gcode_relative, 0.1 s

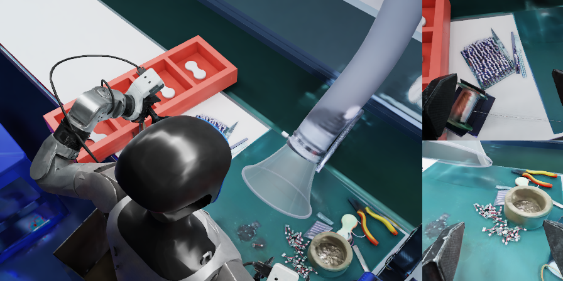R 172 -125 115, 91 24 -34, 26 -97 -1, 70. L 232 309 189, 76 -20 -62, -21 -98 6, 82. Camera -162 -245 989, 41 42 -81, 72 -70 0

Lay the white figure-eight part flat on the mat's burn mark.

T1 G91 G1 X5.4 Y8.6 Z-11.6 A-0.9 B2.2 C3.5 S52.9
T2 G91 G1 X-3.6 Y23.8 Z-12.0 A-0.8 B0.5 C8.3 S72.5
